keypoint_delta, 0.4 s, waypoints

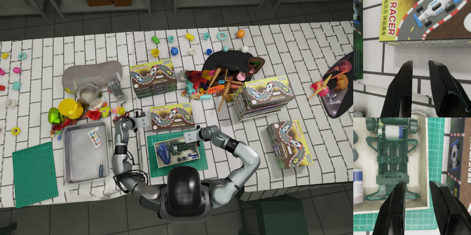R 76 999 205, -51 86 2, -19 -14 97, 24. L -160 1020 309, 50 76 41, 15 39 -91, 17. Camera 1074, 1 95 30, 100 -1 0

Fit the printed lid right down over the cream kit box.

R547520550492480620501447593 L500500500501502496499499504
